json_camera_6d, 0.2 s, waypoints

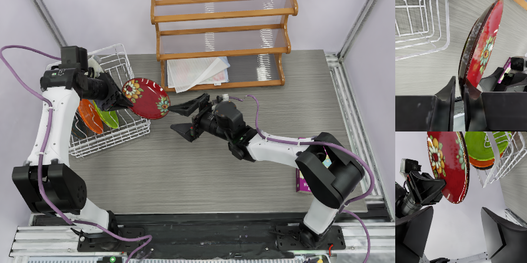R -70 -44 886, -81 -36 46, 4 75 66, 65. L -213 -87 880, 41 -2 91, 74 -58 -35, 7. Camera 958, -4 -49 -87
{"right": {"position": [-0.070, -0.044, 0.886], "rotation": [0.583, -0.557, 0.592, 0.040, 0.747, 0.664], "gripper": 0.065}, "left": {"position": [-0.213, -0.087, 0.880], "rotation": [-0.534, -0.815, 0.224, 0.737, -0.579, -0.349], "gripper": 0.007}}

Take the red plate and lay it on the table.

{"right": {"position": [-0.070, -0.044, 0.886], "rotation": [0.582, -0.558, 0.592, 0.039, 0.746, 0.664], "gripper": 0.064}, "left": {"position": [-0.207, -0.091, 0.876], "rotation": [-0.523, -0.822, 0.225, 0.723, -0.568, -0.394], "gripper": 0.000}}
